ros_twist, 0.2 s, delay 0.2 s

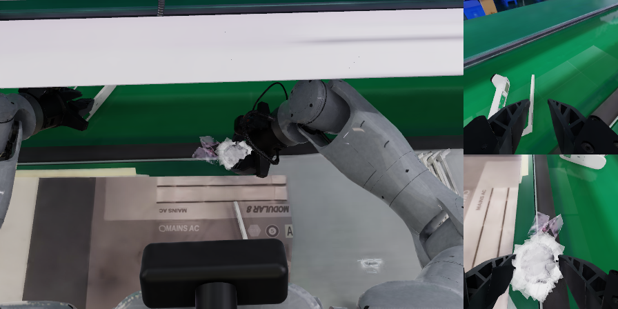R 418 -39 21, 5 58 -82, 100 -8 0, 55. L 517 261 85, 58 -40 -70, -57 -82 0, 25. Camera -50 -13 1072, 41 -1 -91, -3 -100 0

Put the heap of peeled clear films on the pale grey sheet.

right_twist: {linear: {x: -0.109, y: -0.228, z: 0.023}, angular: {x: -0.01, y: 0.00, z: -0.01}}
right_gripper: {position: 0.015}
left_twist: {linear: {x: 0.000, y: 0.000, z: 0.000}, angular: {x: 0.00, y: 0.00, z: 0.00}}
left_gripper: {position: 0.026}
